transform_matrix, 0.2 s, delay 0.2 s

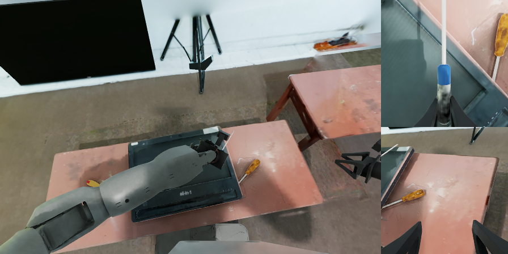R 390 -507 230, 58 58 -58, 49 -81 -31, 55. L 429 -51 137, 22 -32 -92, -55 -82 16, 13. Base. Camera 162 62 911, 47 0 -88, 0 -100 0
right matrix: 0.647 0.494 0.581 0.390 0.101 -0.811 0.576 -0.507 0.755 -0.314 -0.575 0.230; gripper: 0.055
left matrix: 0.807 -0.548 0.219 0.429 -0.470 -0.822 -0.323 -0.051 0.357 0.158 -0.921 0.137; gripper: 0.013
base: 0.000 0.000 0.000

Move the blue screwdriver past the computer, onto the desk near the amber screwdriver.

right matrix: 0.651 0.495 0.576 0.390 0.102 -0.809 0.580 -0.504 0.752 -0.318 -0.577 0.231
left matrix: 0.708 -0.690 0.152 0.449 -0.607 -0.704 -0.369 -0.126 0.362 0.169 -0.917 0.102; gripper: 0.000
